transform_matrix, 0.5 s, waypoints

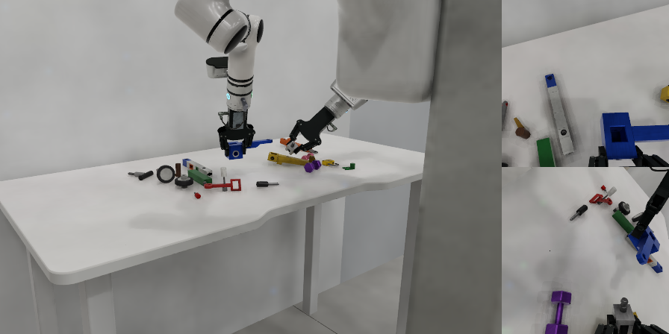R 376 -125 57, 40 60 -69, 75 21 63, 22. L 396 69 73, 39 -25 -88, -45 -89 6, 36. Camera -465 763 318, 73 -63 -26, -65 -76 0
right matrix: -0.525 0.750 0.402 0.376 0.769 0.215 0.602 -0.125 0.366 0.625 -0.690 0.057; gripper: 0.022
left matrix: 0.803 -0.447 0.393 0.396 -0.373 -0.892 -0.254 0.069 0.464 0.058 -0.884 0.073; gripper: 0.036

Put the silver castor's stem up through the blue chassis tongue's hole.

right matrix: -0.205 0.899 0.387 0.374 0.729 -0.124 0.673 -0.086 0.653 0.420 -0.630 0.046; gripper: 0.000
left matrix: 0.803 -0.448 0.393 0.396 -0.373 -0.892 -0.254 0.069 0.464 0.058 -0.884 0.073; gripper: 0.000
